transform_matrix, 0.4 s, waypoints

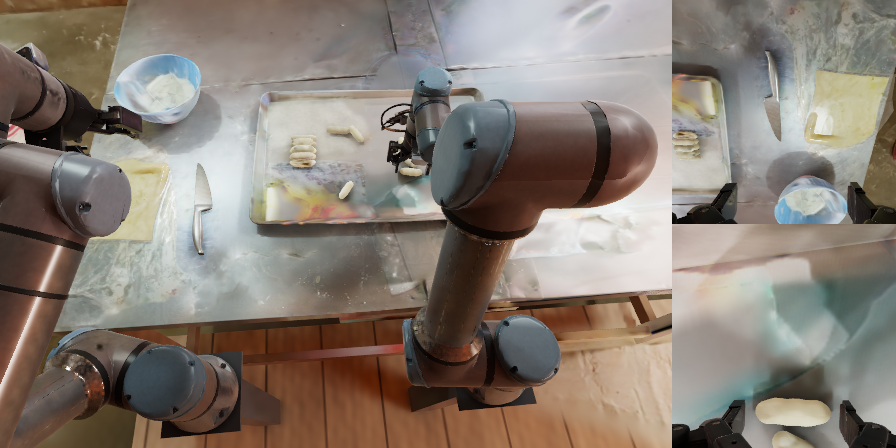R 520 -227 19, 0 0 -100, 21 98 0, 77. L 373 371 405, 46 2 -89, 1 100 3, 87. Camera -108 19 927, 47 -3 -88, -8 -100 -1
right matrix: -0.978 0.210 -0.001 0.520 0.210 0.978 -0.001 -0.227 0.000 -0.001 -1.000 0.019; gripper: 0.077
left matrix: -0.890 0.013 0.456 0.373 0.025 0.999 0.021 0.371 -0.456 0.030 -0.890 0.405; gripper: 0.087

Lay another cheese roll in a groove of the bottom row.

right matrix: -0.978 0.210 -0.003 0.520 0.210 0.978 -0.001 -0.227 0.002 -0.001 -1.000 0.018; gripper: 0.038
